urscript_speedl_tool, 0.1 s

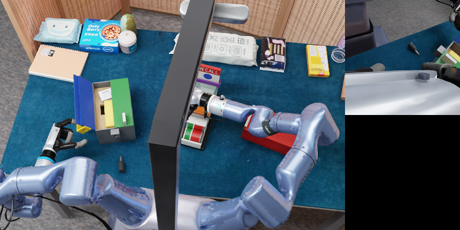R -7 1241 681, -56 64 -53, -77 -19 61, 56, tips -23 69 136, -29 142 136, -29 83 76, -47 87 73, -63 88 64. L -309 1314 656, 97 -7 25, -25 2 97, 51, tips 33 73 136, 38 143 134, 36 85 76, 53 87 71, 71 91 66. Camera 1463, 0 87 48, 100 0 0

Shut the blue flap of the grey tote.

speedl(in_tool([-0.009, -0.055, -0.043, -0.15, -0.02, 0.14]), a=5) # right
rq_move(91) # right
set_thumb([0.000, 0.000, 0.000]) # right
set_index([0.000, 0.000, 0.000]) # right
set_middle([0.000, 0.000, 0.000]) # right
set_ring([0.000, 0.000, 0.000]) # right
set_little([0.000, 0.000, 0.000]) # right
speedl(in_tool([-0.019, 0.002, 0.023, 0.04, 0.01, -0.01]), a=5) # left
rq_move(125) # left
set_thumb([0.000, 0.000, 0.000]) # left
set_index([0.000, 0.000, 0.000]) # left
set_middle([0.000, 0.000, 0.000]) # left
set_ring([0.000, 0.000, 0.000]) # left
set_little([0.000, 0.000, 0.000]) # left
